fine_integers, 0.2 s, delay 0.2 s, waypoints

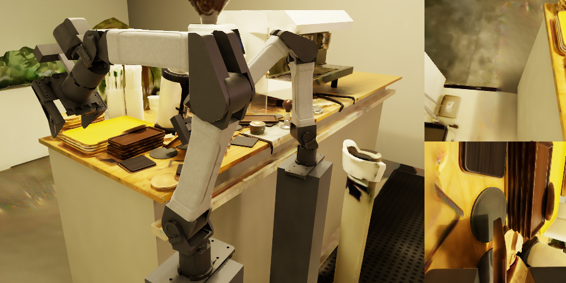R 356 -143 82, 79 -6 -60, 60 -8 80, 9. L 341 311 233, 77 0 -64, 0 -100 0, 74. Camera -338 736 481, 53 -77 -36, -82 -57 0
35580,-14287,8162,17555,15667,8076,938,34110,31069,23306,28423,36,13329,7400

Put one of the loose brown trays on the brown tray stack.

33452,-14924,11006,17397,15027,7953,0,34107,31068,23295,28426,36,13323,7400
